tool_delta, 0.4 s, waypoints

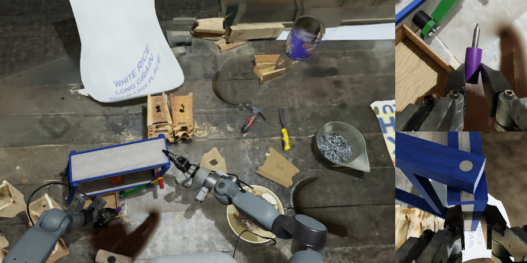R -124 1226 488, -83 0 56, 0 -100 0, 16. L -335 1385 285, 50 81 30, 76 -25 -59, 17. Camera 1494, 1 90 43, 100 -1 0

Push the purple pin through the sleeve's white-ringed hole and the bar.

R539516535499502501486 L539541513520523454486
